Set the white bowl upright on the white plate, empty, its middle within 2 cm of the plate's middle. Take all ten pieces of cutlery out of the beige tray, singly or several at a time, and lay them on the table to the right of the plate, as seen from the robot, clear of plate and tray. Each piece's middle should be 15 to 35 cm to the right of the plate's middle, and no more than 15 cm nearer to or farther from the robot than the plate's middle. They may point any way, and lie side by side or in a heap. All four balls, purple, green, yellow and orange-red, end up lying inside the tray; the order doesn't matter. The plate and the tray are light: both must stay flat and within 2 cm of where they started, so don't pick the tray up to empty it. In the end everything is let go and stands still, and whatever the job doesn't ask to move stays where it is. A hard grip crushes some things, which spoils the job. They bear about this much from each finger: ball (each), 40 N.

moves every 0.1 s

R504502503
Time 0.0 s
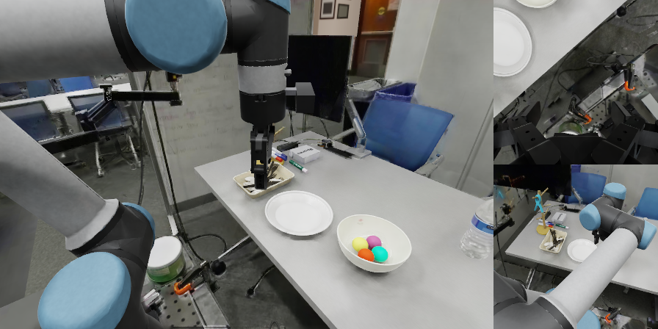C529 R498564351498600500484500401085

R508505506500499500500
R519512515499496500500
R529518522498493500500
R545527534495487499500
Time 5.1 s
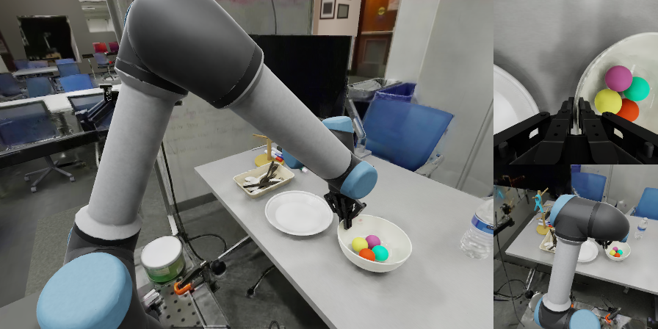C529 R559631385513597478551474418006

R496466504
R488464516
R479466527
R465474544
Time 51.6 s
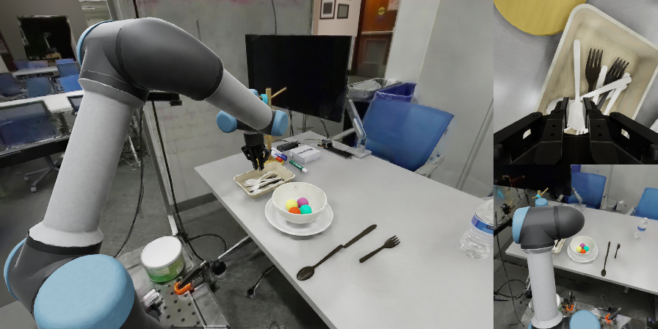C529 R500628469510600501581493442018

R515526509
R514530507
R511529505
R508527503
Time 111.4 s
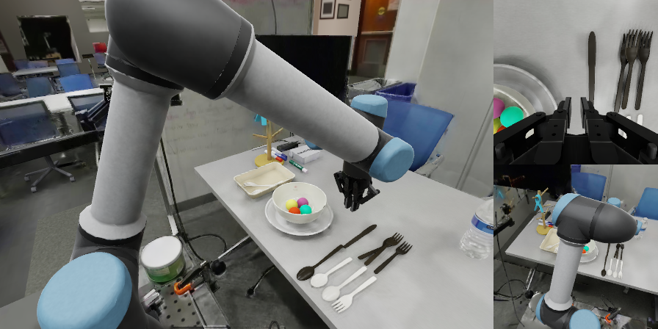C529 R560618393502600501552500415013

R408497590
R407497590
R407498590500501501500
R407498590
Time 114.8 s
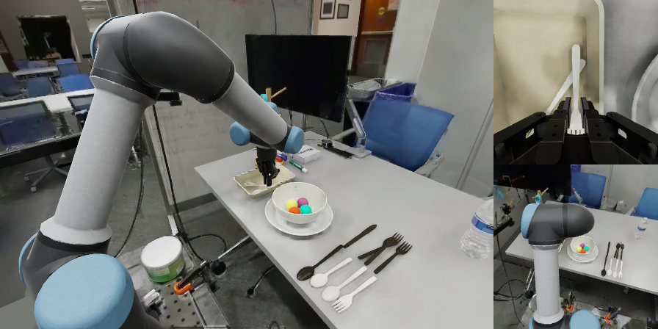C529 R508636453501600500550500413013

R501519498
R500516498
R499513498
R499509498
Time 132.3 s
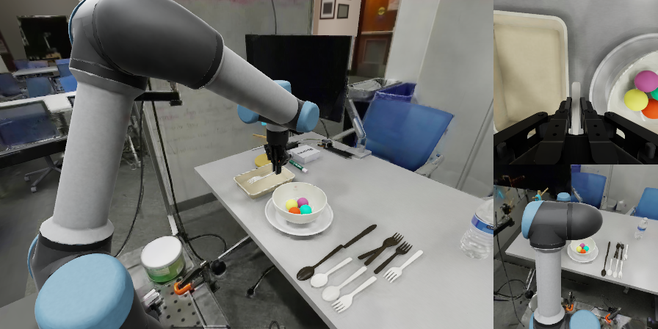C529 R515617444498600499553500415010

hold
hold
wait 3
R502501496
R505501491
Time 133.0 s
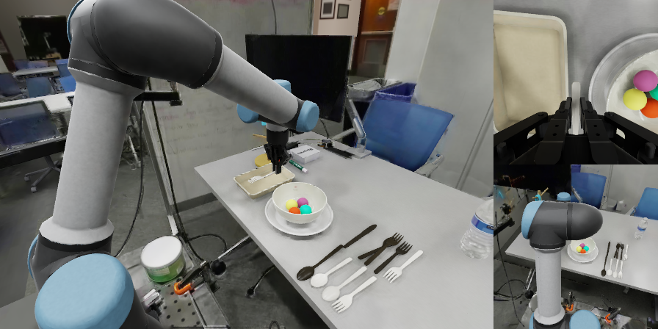C529 R515617443498600499553500415010

R511500478
R517500466
R527500446
R534500431
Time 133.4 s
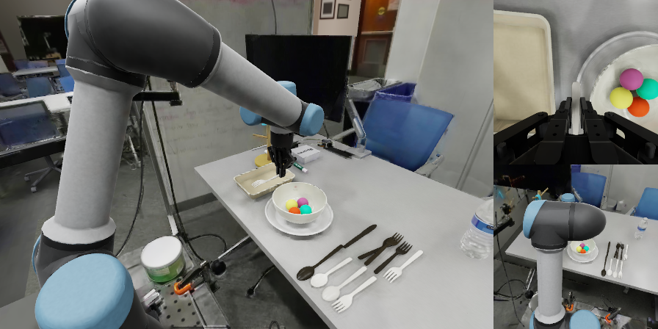C529 R519617436498600499553500415010

R542500414
R548500402
R551500394
R554500389
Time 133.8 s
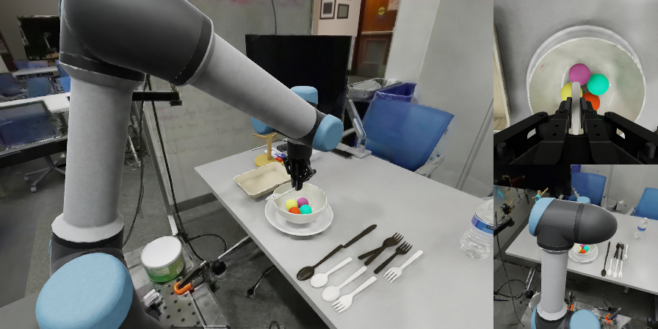C529 R530617413498600499553500415010

R554500387
R555500385
R555500385
R555500385
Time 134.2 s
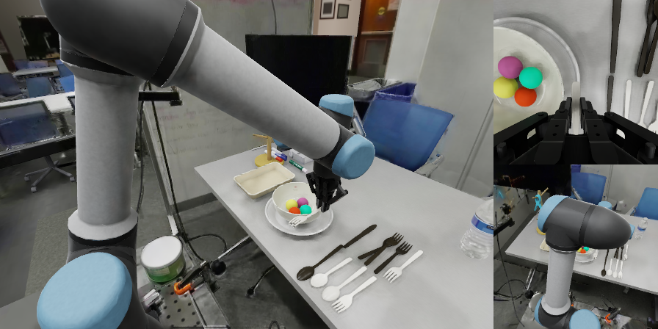C529 R544617386498600499553500415010

R554500386
R554500387
R549505397500500501491
R544509407
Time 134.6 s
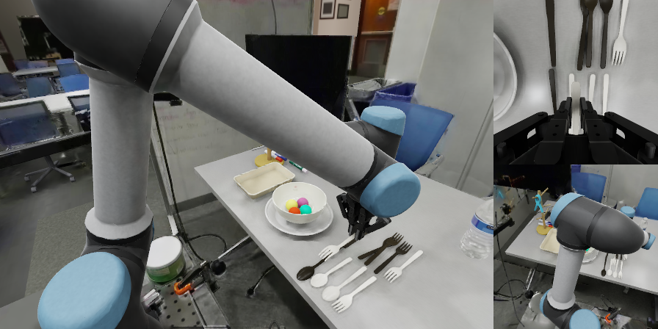C529 R556617359498600499553500415010

R535526426
R528541443
R520555461
R513565475
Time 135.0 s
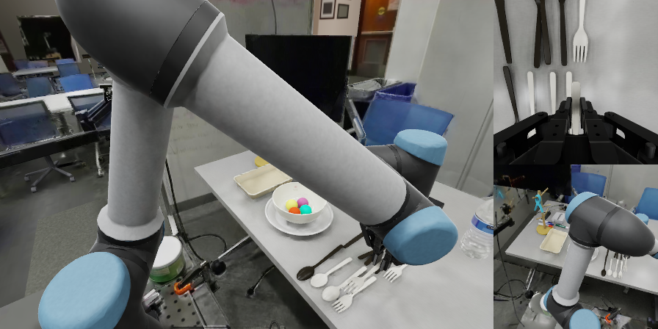C529 R564624344498600499553500415010

R508561485
R504554492
R502540496
R500529498
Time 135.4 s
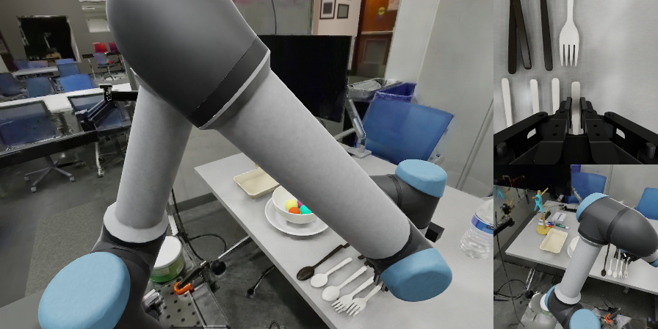C529 R565637341498600499553500415010

R500518499500500500517
R499512499500500500517
R499507500500500501517
R499505500500500501517
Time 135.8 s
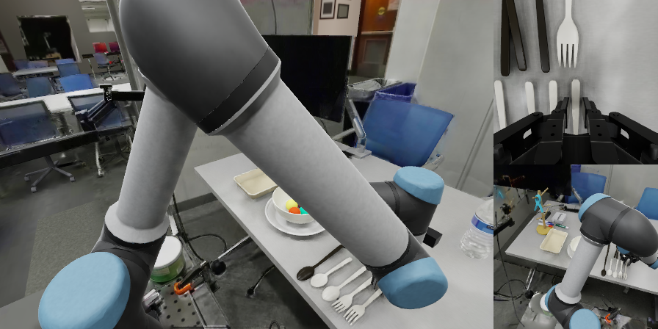C529 R565640341498600499553500415022

R499504500500500501509
R500504500
R500503500
hold
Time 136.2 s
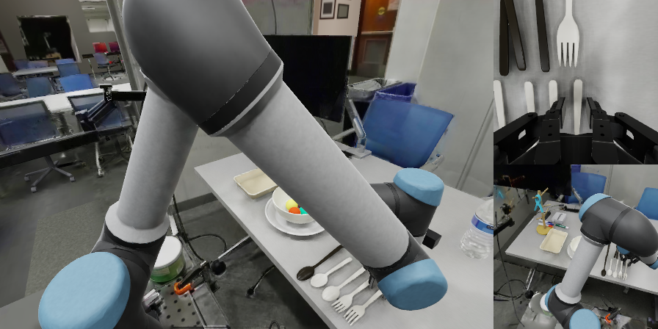C529 R565641341497600499553500415026

hold
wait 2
R500493500
R500488501
R499472502
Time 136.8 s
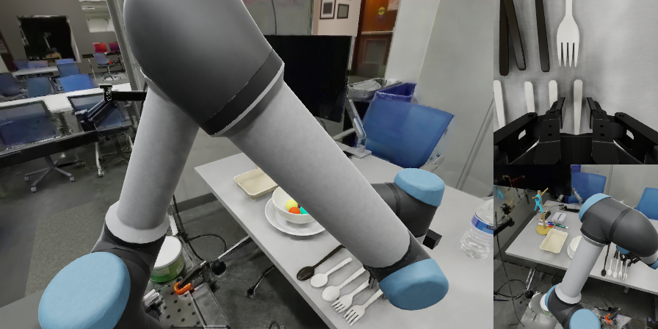C529 R565640341497600499553501415026

R499457502
R497441509
R494431516
R487437534500498499524
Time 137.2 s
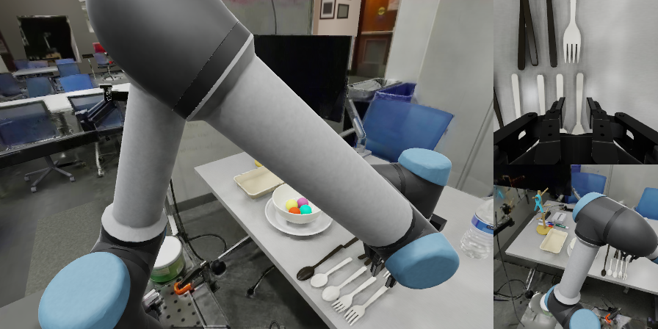C529 R564629342496600499553501415026

R481447550500496499524
R473464570500493499524
R467478586501490499524
R463488597501487498511
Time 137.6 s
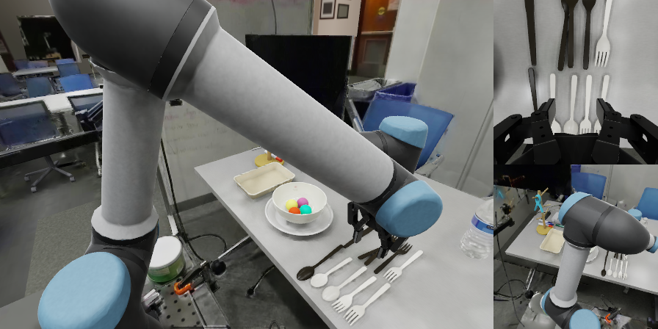C529 R559619357497600498557500418050

R460494604501485498500
R458497608501483498500
R457499609501482498500
R457501609502482498500
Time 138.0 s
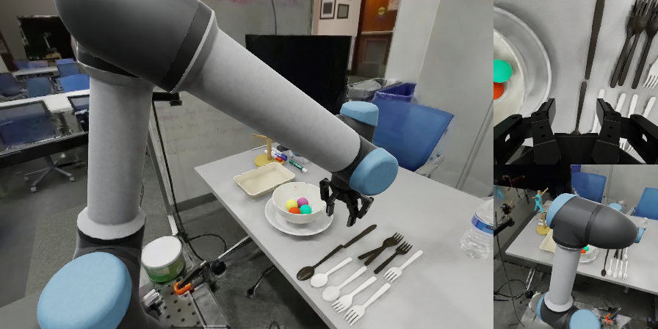C529 R550618382498600499567500426050

R457502609502483498500
R461502600502485499500
R464502592501488499500
R471501574501491499500
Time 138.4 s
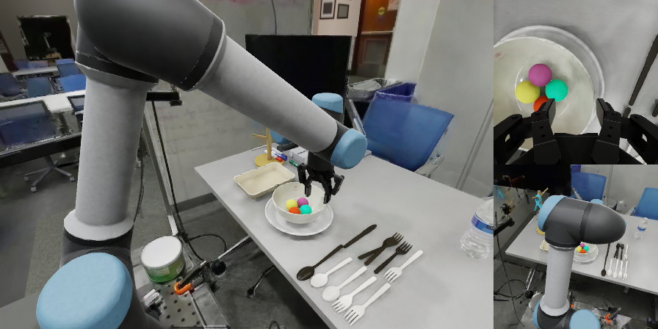C529 R541619406500600500576500435050

R476501558501494500500
R483501541500496500500
R488501528
R492500517
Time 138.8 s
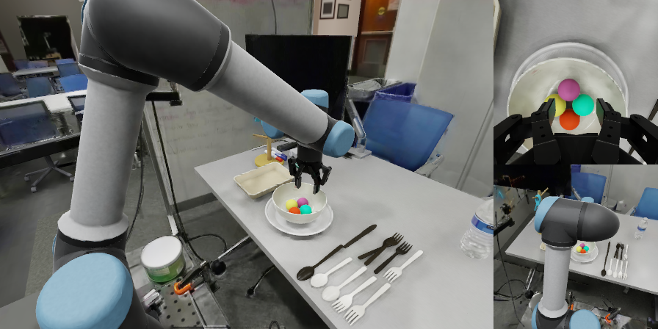C529 R537619417500600500579500438050

R494500510
R496500506
R497500503
R498500502
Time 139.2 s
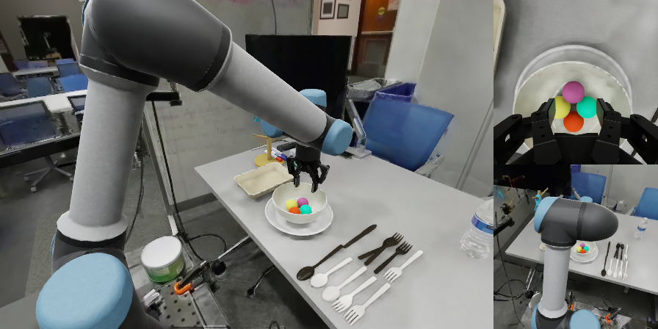C529 R536619419500600500579500438050

R498500502
R498500502
hold
hold
hold
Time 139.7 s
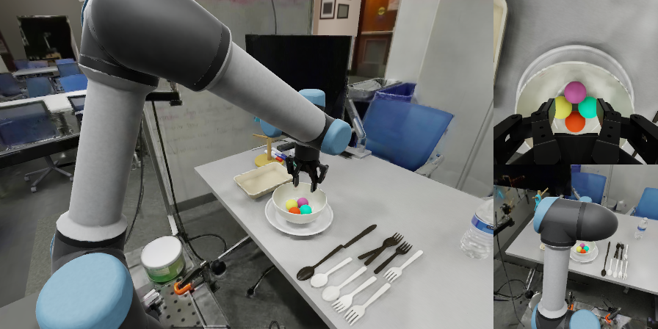C529 R536619419500600500579500439050

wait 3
R501504499
R501508499
R501519499
R500529499
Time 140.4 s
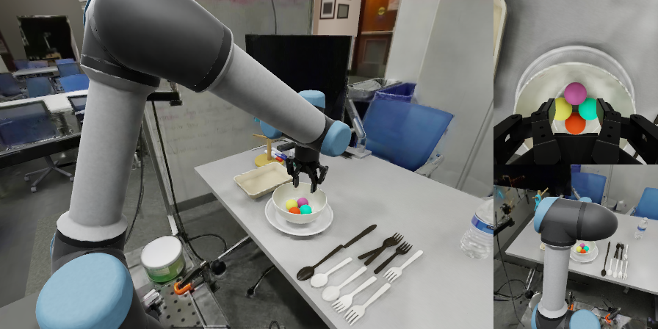C529 R536621419500600500579500439050

R499538499
R499543499
R499540499
R499534499
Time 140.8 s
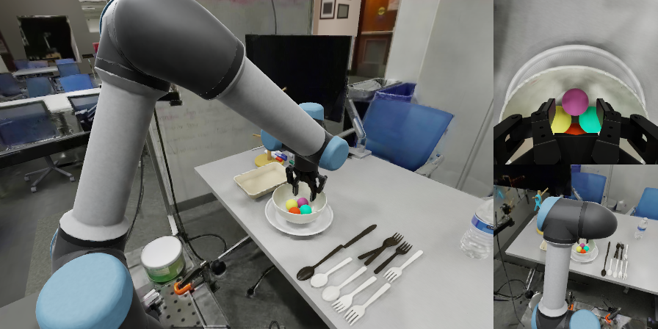C529 R536630419500600500579500439050

R499525499
R499518499
R499512499
R499507499
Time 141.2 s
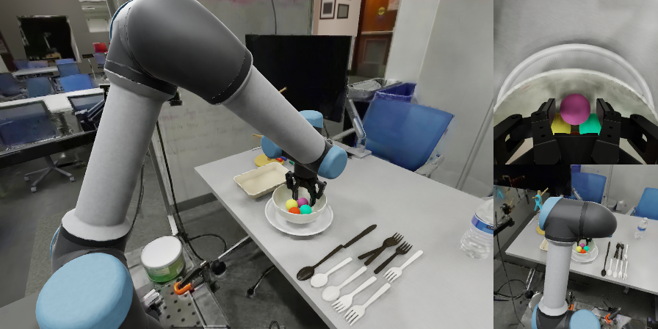C529 R536635419500600500579500439050

R499504499500500500484
R499503499500500500484
R499502499500500500484
hold
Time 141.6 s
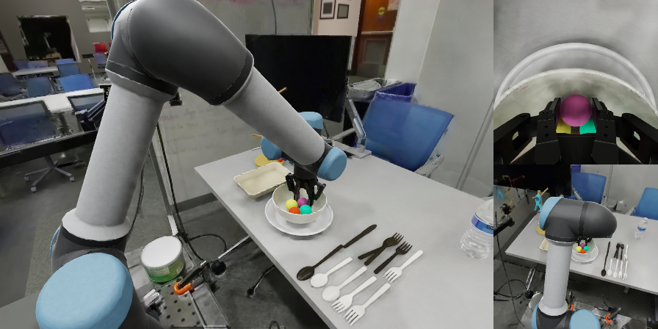C529 R536636419500600500579500439036

hold
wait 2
R500495500
R500490500
R500477500500503500500
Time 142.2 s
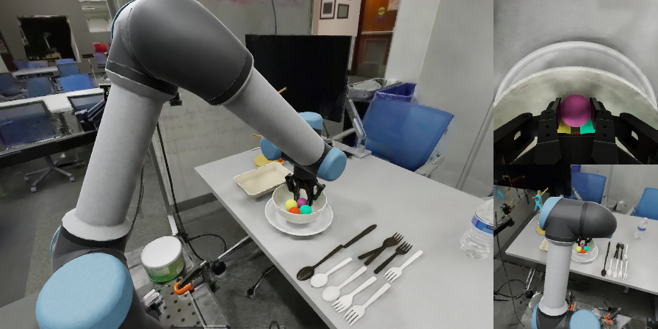C529 R535636419500600500579500439034

R501463500501505500500
R499448502501509499500
R496437504501513499500
R484440510501515499500
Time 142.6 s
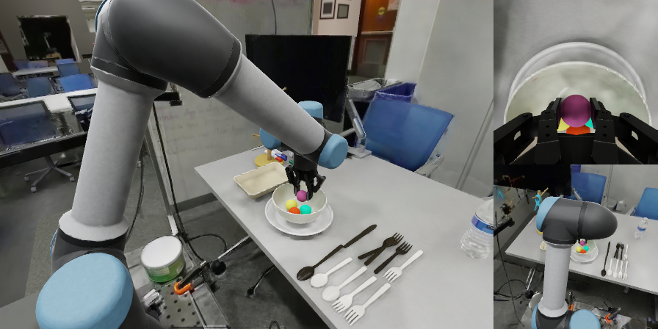C529 R535626419500600500575500434034

R472446515500516500500
R462460521500515500500
R454473524500513500500
R458483523501510499500
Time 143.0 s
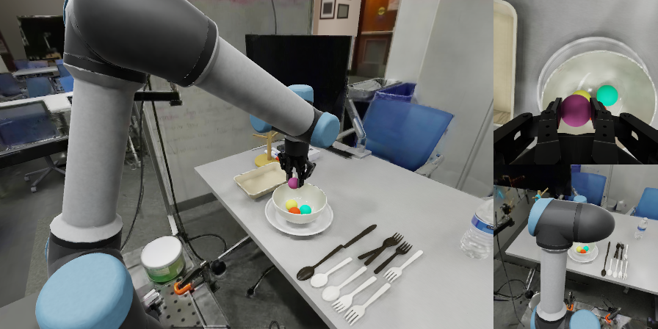C529 R527616423499600500566500425034

R463489520501507499500
R473493514501505499500
R481495510500503500500
R489496506
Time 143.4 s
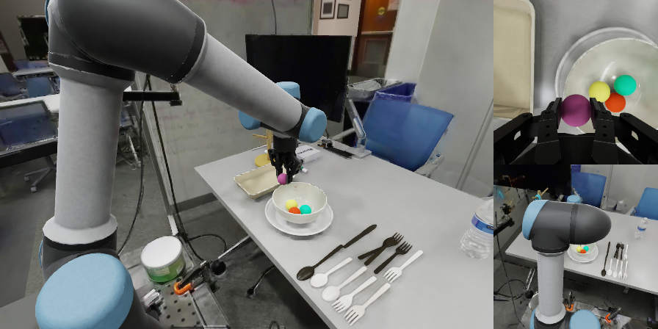C529 R519615427500600500562500422034

R493496504
R496496503
R498496502
R499496502
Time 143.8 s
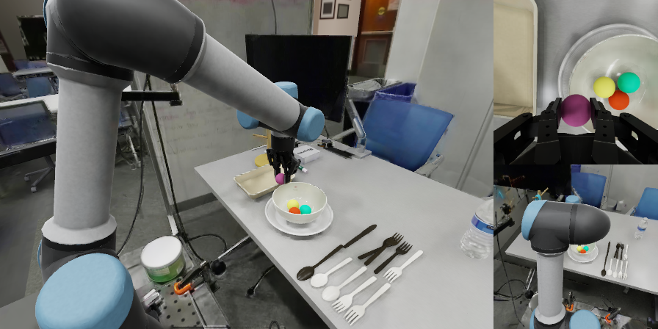C529 R518615427499600499562500421034

R500496502
R501496501
R501496501
R501497501
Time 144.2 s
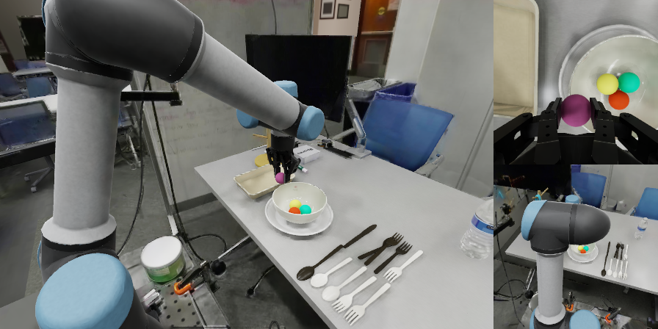C529 R518614428499600500562500421034

hold
hold
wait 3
R496501503
R492501507
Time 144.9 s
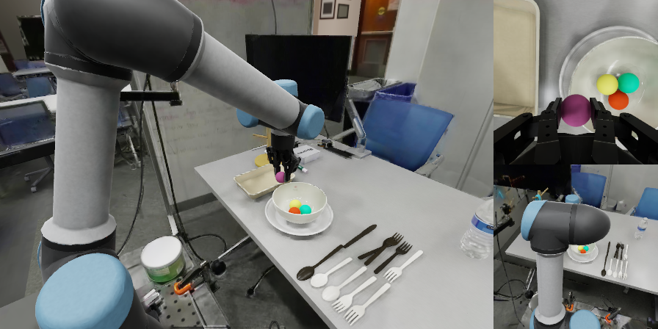C529 R518614428500600500562500421034

R480501517
R470501527
R455502541
R443503552
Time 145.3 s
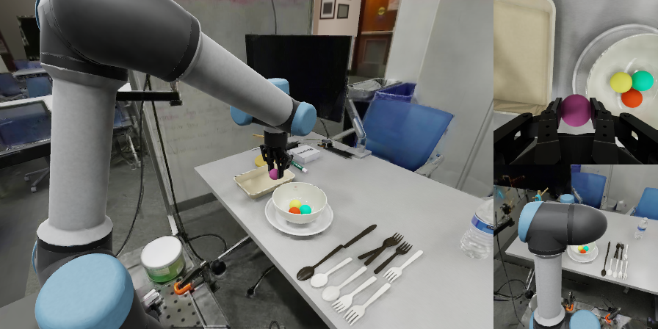C529 R512613434500600500562500421034

R441513553
R442522551
R454536540
R466547530
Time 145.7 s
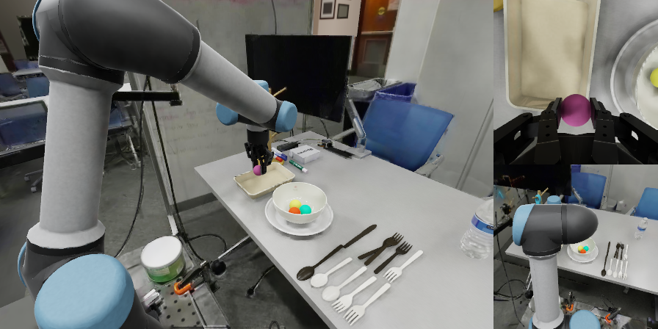C529 R499617446500600500562500421034

R479556519
R488561511
R493557505
R496551501
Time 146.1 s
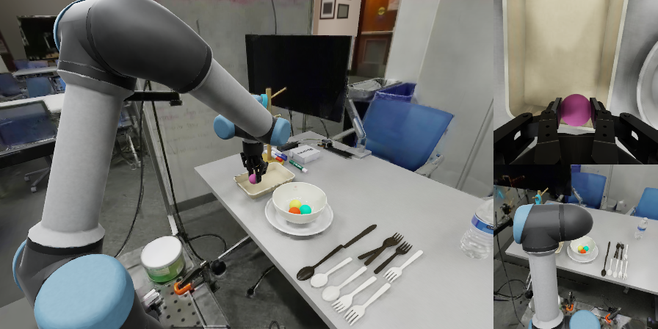C529 R495630450500600500562500421034

R497538499
R498528499
R498519498500500500516
R498513498500500500516
